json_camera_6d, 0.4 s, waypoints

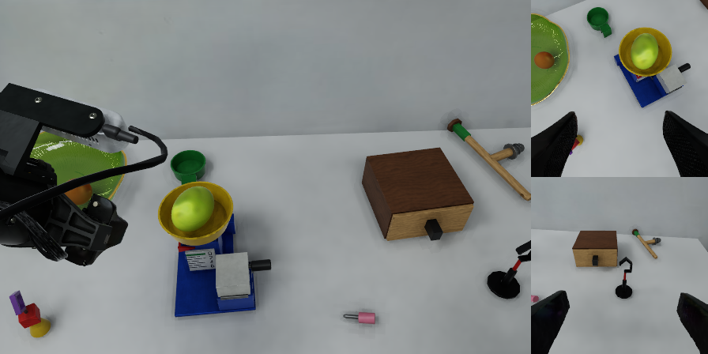R 320 147 394, -4 -49 87, 100 -8 0, 100. L -176 38 417, 19 20 96, 93 28 -24, 76. Camera 540, -3 -69 -72
{"right": {"position": [0.320, 0.147, 0.394], "rotation": [-0.069, -0.870, -0.488, 0.997, -0.081, 0.004], "gripper": 0.100}, "left": {"position": [-0.176, 0.038, 0.417], "rotation": [0.319, -0.939, 0.130, 0.929, 0.282, -0.242], "gripper": 0.076}}

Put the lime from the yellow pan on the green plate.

{"right": {"position": [0.320, 0.147, 0.394], "rotation": [-0.069, -0.870, -0.488, 0.997, -0.081, 0.004], "gripper": 0.100}, "left": {"position": [-0.099, 0.005, 0.512], "rotation": [0.542, -0.754, 0.370, 0.825, 0.392, -0.408], "gripper": 0.066}}
